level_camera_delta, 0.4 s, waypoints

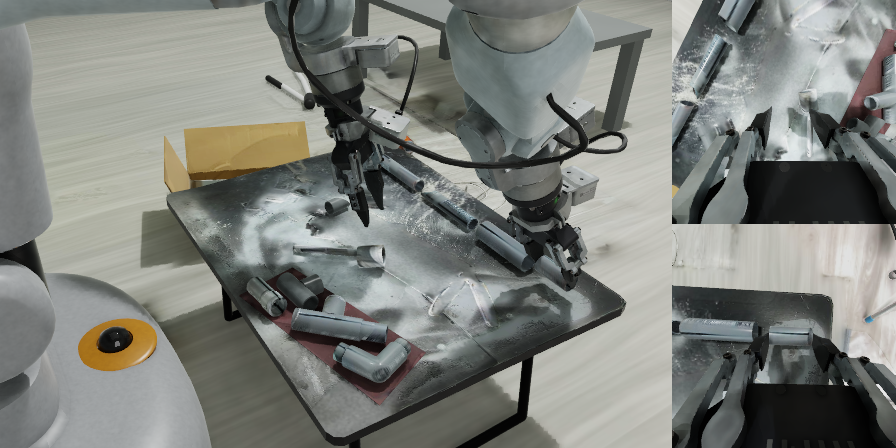R 296 529 701, 38 89 23, 53 0 -85, 53. L 52 491 795, 26 96 -9, -43 4 -90, 51. Camera 823, 0 54 84, 100 0 0

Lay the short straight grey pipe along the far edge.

R506512497500502500482 L484501480498491502502
